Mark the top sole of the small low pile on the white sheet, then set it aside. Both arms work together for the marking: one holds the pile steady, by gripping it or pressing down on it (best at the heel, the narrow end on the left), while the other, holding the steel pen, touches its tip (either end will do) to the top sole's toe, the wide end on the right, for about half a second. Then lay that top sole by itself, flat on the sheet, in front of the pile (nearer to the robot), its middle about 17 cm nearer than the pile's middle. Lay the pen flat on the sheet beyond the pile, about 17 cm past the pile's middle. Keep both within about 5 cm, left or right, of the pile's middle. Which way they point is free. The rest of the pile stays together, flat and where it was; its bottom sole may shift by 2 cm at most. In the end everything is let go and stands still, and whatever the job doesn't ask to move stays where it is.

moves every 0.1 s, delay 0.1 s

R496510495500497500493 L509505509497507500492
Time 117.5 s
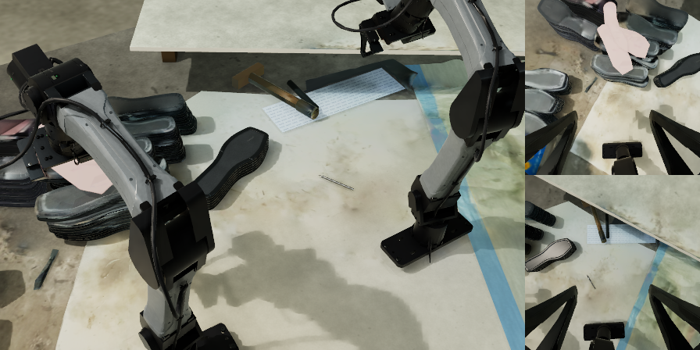C546 R565670506478588543588500547098 L424673424479590539588499548098

R492519490499493499493 L518510518494513500492
R489526485499492499490 L524515525492516500488
R486524482501491500493 L525517526492515501492
R485524481502491500500 L525517526493514502500
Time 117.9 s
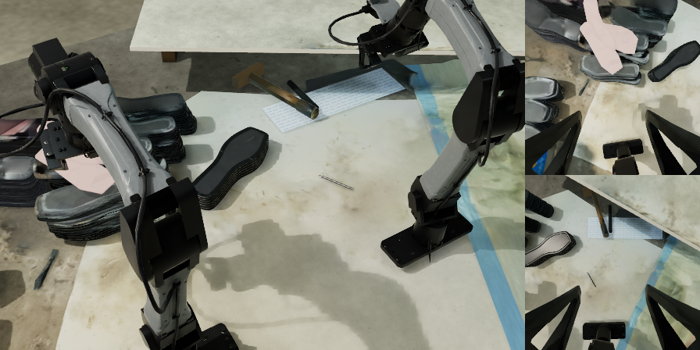C546 R562679503477589538586500551086 L432677431487592536594501533083

R490514487502493500500 L515512517495508502500
R491515488502494500493 L513512518496507502492
R490519488502494501493 L516514522496508502492
R488526483501492500500 L522518528495511502500
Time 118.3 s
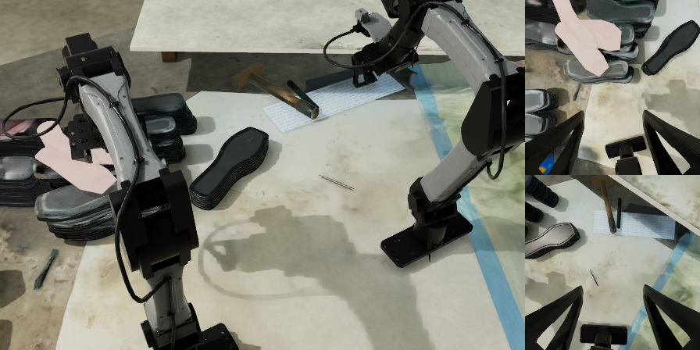C546 R559687498474589536582500557080 L439681438490594532598504520076

R491516488501495500500 L515514520496507501500
R491516489502495500492 L514515519496506501491
R490520489502494501492 L517516521496508502491
R490527485501494500500 L522520527495511502500
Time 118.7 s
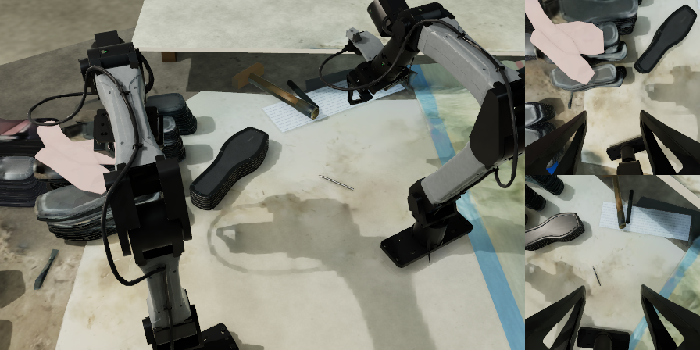C546 R555695494472590534578500563072 L446686445493596527600505508068

R493517489501496500500 L514515520496507501500
R493517490501496500493 L513515520497507501492
R491520491502496501493 L515514524498509502492
R490528487501494500500 L520518529497512502500
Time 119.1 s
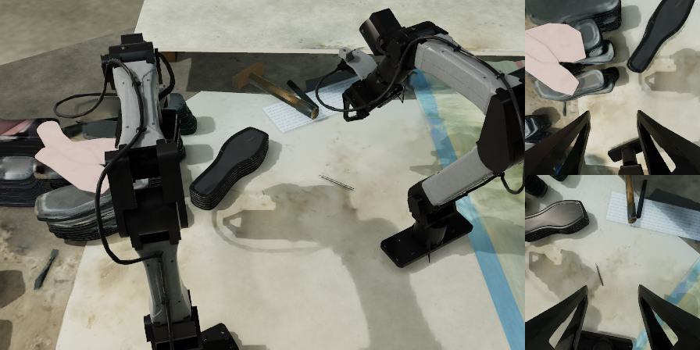C546 R553703491470590532574500568066 L452694451496598520600504498060

R494519490501496500500 L514512523498509502500
R494518491501496500492 L512510524500510502492
R492521492502496501492 L514510526501511502492
R491528489501494500500 L518517531499514502500
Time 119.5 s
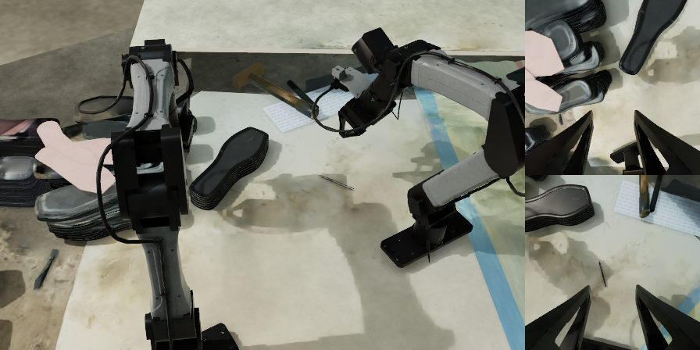C546 R550710488469590530570500571060 L458701455498599514599504489054

R495520491500496500500 L513512523499511501500
R495519493500496500493 L512514523500511501492
R493523494501495501493 L513516525501512501492
R492531490500494500500 L516523528499514501500
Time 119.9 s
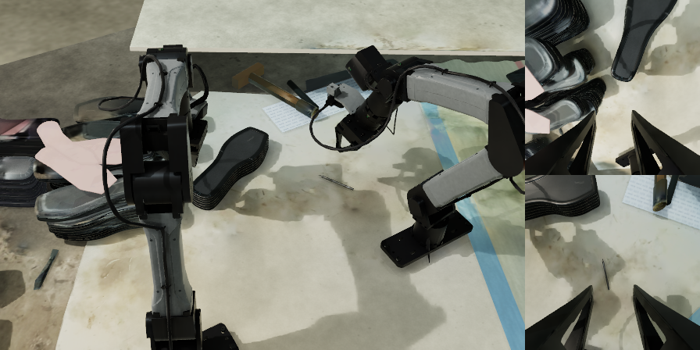C546 R548720485468590528566500575052 L463709462499600509597503476045

R495522491500495499500 L512517520499511501500
R496523492499495499493 L509519519499511500491
R495523496500494500493 L508517519501511500491
R496527494499494499500 L508522519500512500500
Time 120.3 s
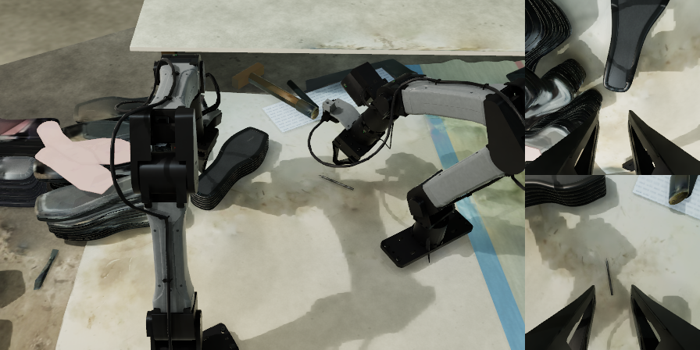C546 R547728483467591527563500578046 L467718466499600504594502466037

R496524493499493499500 L508521515499512500500
R496516493500494500500 L506513512500509500500
R496513495500494500492 L504510511500509500492
R496511496500494500492 L503509511501509500492
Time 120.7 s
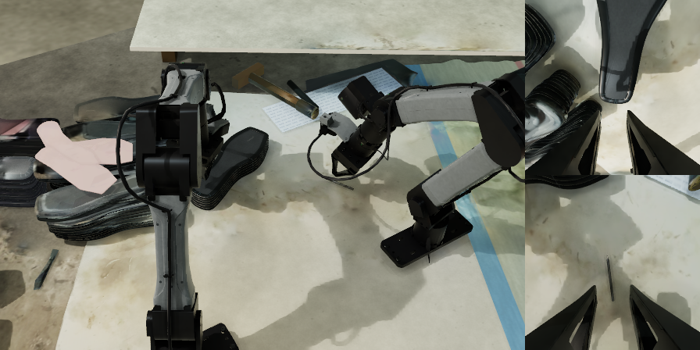C546 R547735482468591525561500580042 L469725467499600500590501457033

R496511496499493500500 L503509511501509500500
R496510495499493501500 L502507510501508500500
R496508496499494501500 L502507509500508500500
R496508496499494501500 L502507509501507500500
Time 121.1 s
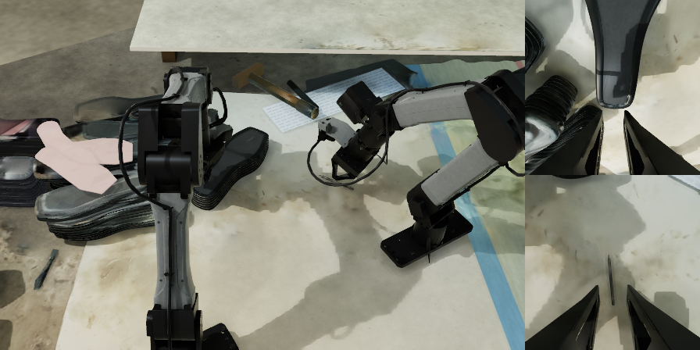C546 R546738482468592523557499582039 L469728468499600497587499451029

R496508497499494501500 L502507510501507499500
R497507496499495501500 L502505510501506499500
R497504496499496502500 L502503509501505499500
R497502497500497502500 L502500510502504499500
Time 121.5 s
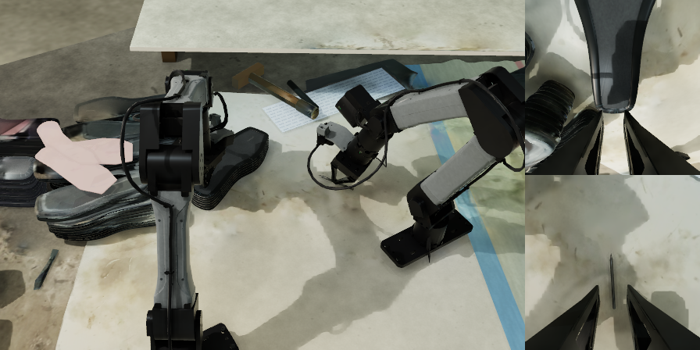C546 R546740481467592522555500583039 L469731467499600495585498447029

R497501498500497502500 L502496511503503499500
R497500498500497502500 L502496511504502499500
R497500498500497502500 L502496510503501499500
R497500498 L502497509503501499500
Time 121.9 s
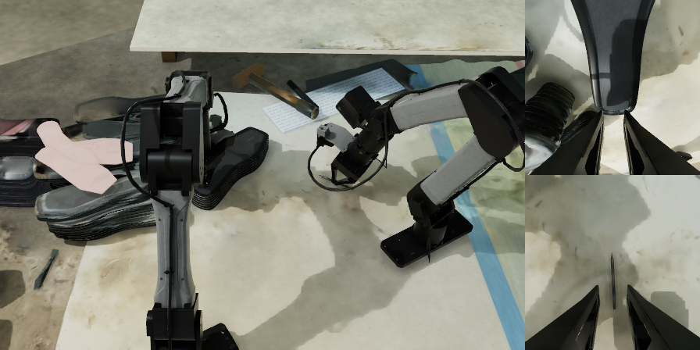C546 R546740481467592522554500584039 L469731468499600495584498446029

R498500499 L502497508503501499500
L502499504
L502499503
L502499502
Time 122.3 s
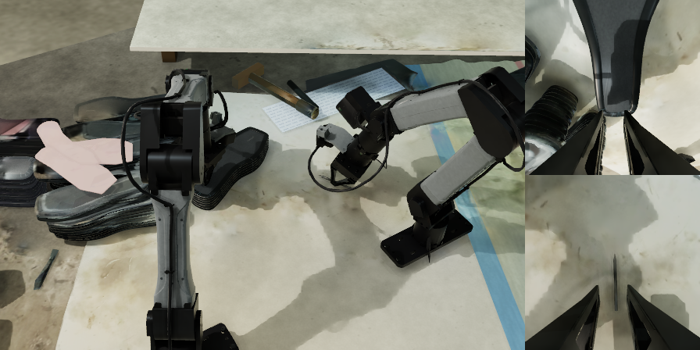C546 R545740481465591521552501585039 L469731470500600497584499445029

hold
hold
hold
hold
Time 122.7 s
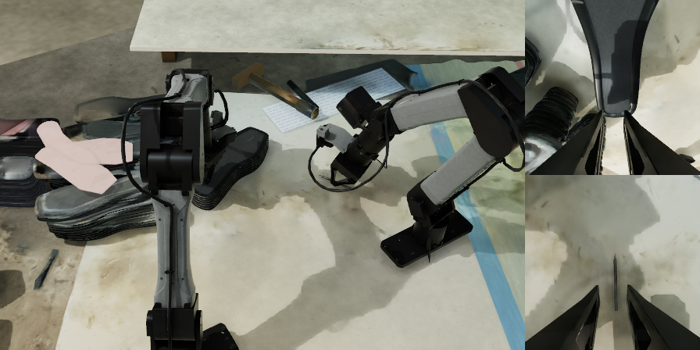C546 R545740481465591521552501585039 L470730470500600498584499445029

hold
R503504499 L502504501
R506508499 L505507502
R507510498 L507509501499501501500
R505507499 L505508499
R503506499 L502508499
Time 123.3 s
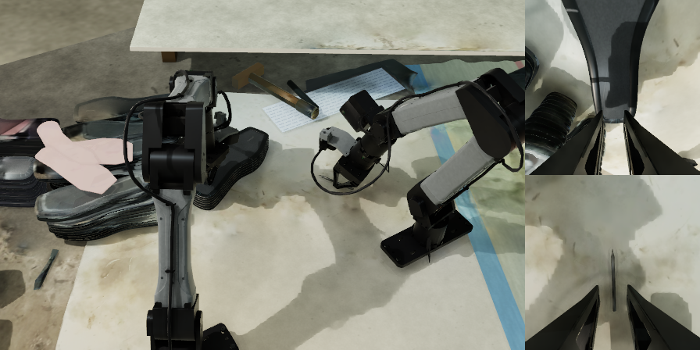C546 R547743481465591521553500585039 L472733471500600498582499443029

R501507499 L499508498
R501509499 L498509497
R501511498 L498511494
R501509498 L498512492497499501500
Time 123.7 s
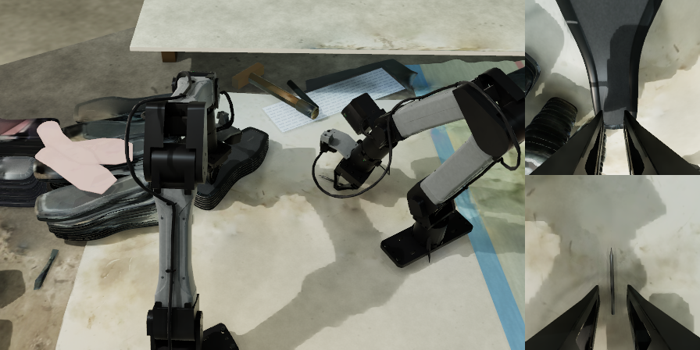C546 R547745481464591522553500585039 L472733473500600501582500443029

R501506498 L498511490496499501500
R502505497 L498510489496499501500
R503505496498499498500 L498509490496499501500
R503505496498499498500 L498509490496499501500
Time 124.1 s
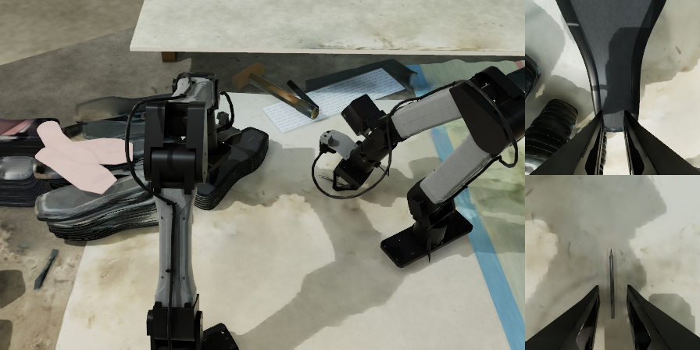C546 R547745481463590523553500585039 L472734473500600501582500443029

R503505497 L498508490496499501500
R503505497 L498507492497499501500
R503505497 L498505494
R503505497 L498505494
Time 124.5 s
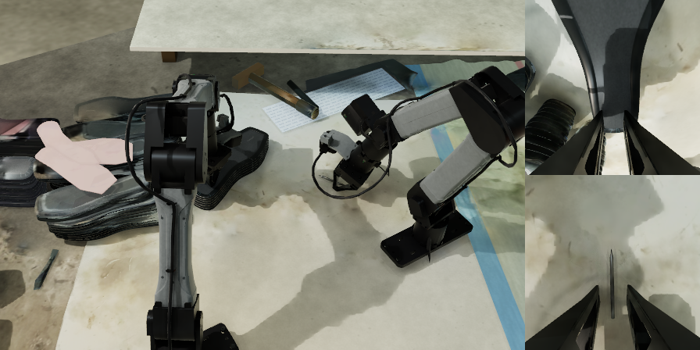C546 R547745481463590522552500585039 L472735472500600500582500443029

R503505497 L498504494
R503505497 L498504494
R503505497498500498500 L498504494
R503505497498500498500 L498504494
R503505497498500498500 L498504494
R503505497498500498500 L499504494
R503505497498501498500 L499504494
R503505497498501498500 L498504494
R503505497498501497462 L498504494
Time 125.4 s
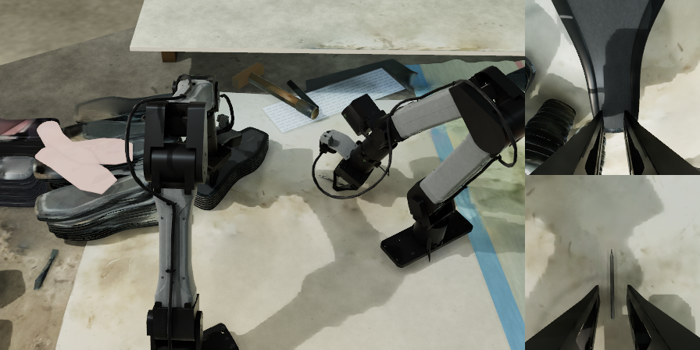C546 R547745481463590522552500585039 L472735472500600500582500443029

R503505497498501497462 L498504494
R503505496498501497486 L499504494
R504505497499501497500 L499504494
R505505498499501497500 L499504494
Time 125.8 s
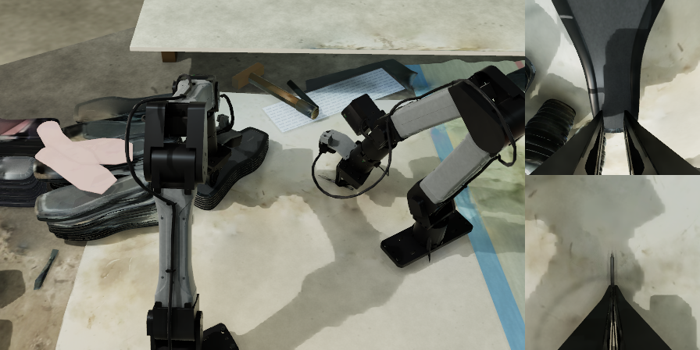C546 R546745481462590522552501586004 L472735472500600500582500443029

R505505497499501497500 L498504494
R504494498498501496497 L499504494
R503484498497501495497 L499504494
R494463505496502492497 L499504494
R483446514497502491497 L498504494
R465436530500503493497 L498504494
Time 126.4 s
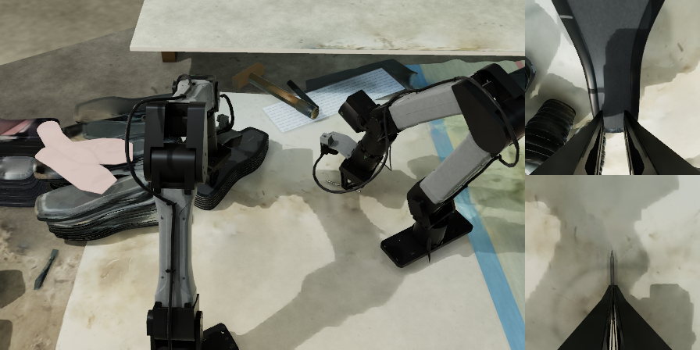C546 R549740477475596509551505586004 L472735472500600500582500443029

R455437537502504494497 L499504494
R456452534501505494497 L499504494
R458462532501505494497 L498504494
R462469529500505495497 L498504494
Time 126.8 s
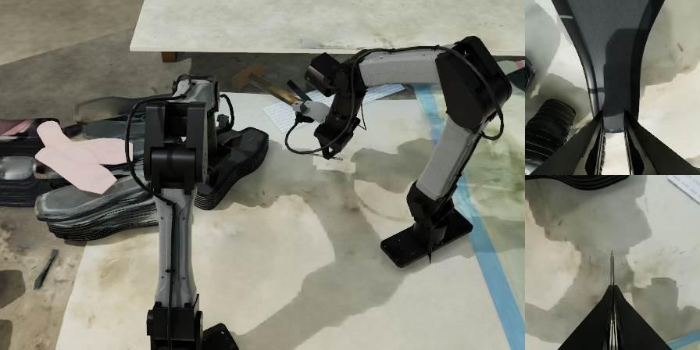C546 R536725487486599505553503585004 L472735472500600500582500443029

R461474528500504495497 L499504494
R458477528500504495497 L498504494
R458480528501503496497 L498504494
R458485527501503496497 L499504494
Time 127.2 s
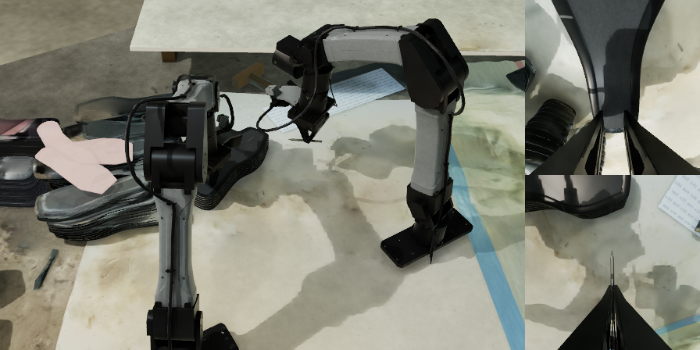C546 R525721494496600499555503583004 L472735472500600500582500443029

R462489525501503496497 L499504494
R466492522501502497497 L499504494
R471492518501502498497 L498504494
R478490514502502500497 L499504494
